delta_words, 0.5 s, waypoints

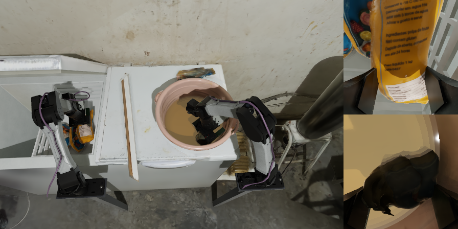R 182 994 419, 27 96 -3, 53 -17 -83, 86. L -526 1150 554, -2 97 23, 99 -1 14, 68. Camera 1338, 1 88 48, 100 -1 0

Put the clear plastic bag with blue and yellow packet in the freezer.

R right 1 near 2 tipnear 1 close 40 L right 0 tipaway 0 open 19
